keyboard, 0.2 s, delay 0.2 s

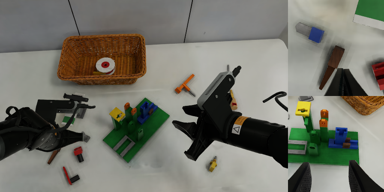R 90 471 230, -64 59 49, 58 -5 81, 37. L -246 612 224, -14 96 23, 99 12 9, 0. Camera 684, 0 85 52, 100 0 0

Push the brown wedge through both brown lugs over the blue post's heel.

R> x1 L> f1 s1
